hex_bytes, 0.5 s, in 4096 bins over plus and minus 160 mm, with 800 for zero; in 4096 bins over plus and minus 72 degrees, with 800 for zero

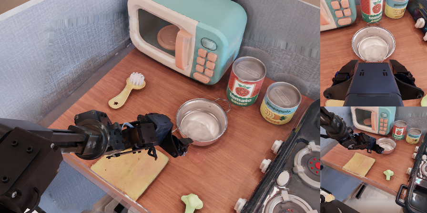R 25 540 329, 58 65 49, 64 0 -77, 51. Camera 596, 0 81 58, 100 0 0

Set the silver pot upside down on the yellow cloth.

72A7E99447E87F8803000
